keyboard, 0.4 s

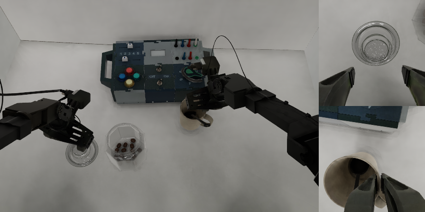R 138 753 398, -11 97 22, 97 6 22, 3. L -247 762 285, -1 100 -2, 92 0 -39, 65. Camera 869, 0 88 47, 100 0 0

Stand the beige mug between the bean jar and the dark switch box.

R> a43 f1 w8 q11 x3
